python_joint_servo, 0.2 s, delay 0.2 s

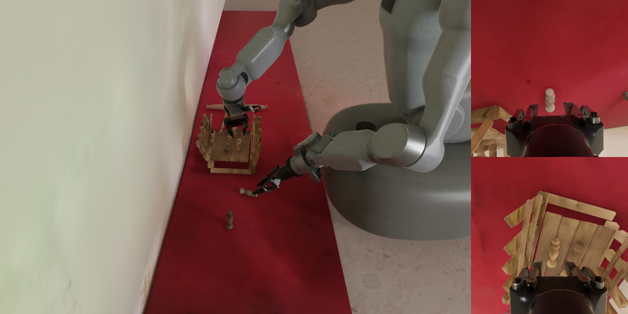R joints 4 78 -75 46 -16 -32 -76, 512 -208 121, -8 -40 -91, 96 20 -17, 39. L joints 38 -64 50 -75 120 -3 36, 438 22 44, 65 -24 -72, 34 94 -1, 45. Camera 485 1060 920, 2 -81 -58, -100 -3 0
right.servo_j([0.074, 1.364, -1.307, 0.799, -0.278, -0.557, -1.320])
right.gripper.move(0.039)
left.servo_j([0.662, -1.113, 0.881, -1.303, 2.088, -0.048, 0.634])
left.gripper.move(0.045)

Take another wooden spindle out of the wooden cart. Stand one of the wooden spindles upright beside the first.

right.servo_j([0.031, 1.435, -1.307, 0.672, -0.279, -0.627, -1.307])
right.gripper.move(0.040)
left.servo_j([0.658, -1.128, 0.883, -1.279, 2.092, -0.044, 0.626])
left.gripper.move(0.046)
